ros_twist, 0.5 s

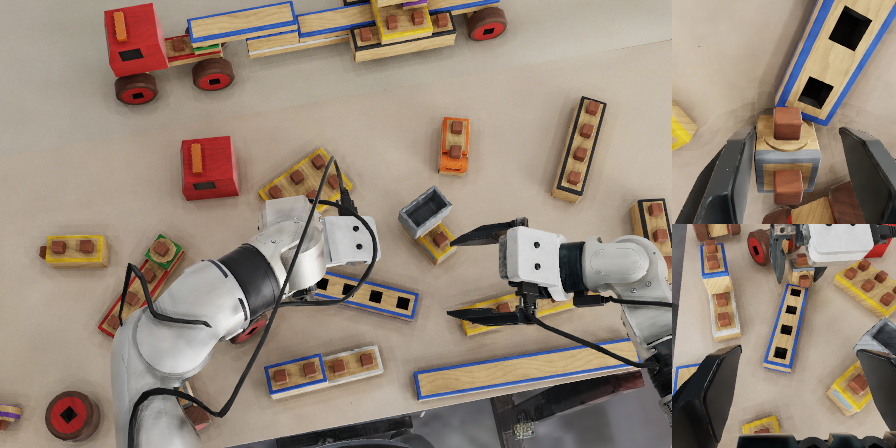R 270 -133 107, 13 85 -50, 99 -12 6, 69. L 308 35 23, -3 -4 -100, -100 -5 3, 47. Camera 70 17 929, 31 -3 -95, -10 -100 0

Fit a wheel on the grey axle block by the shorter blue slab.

right_twist: {linear: {x: 0.000, y: 0.000, z: 0.000}, angular: {x: 0.00, y: 0.00, z: 0.00}}
right_gripper: {position: 0.070}
left_twist: {linear: {x: -0.001, y: 0.001, z: 0.045}, angular: {x: -0.01, y: -0.01, z: -0.02}}
left_gripper: {position: 0.047}
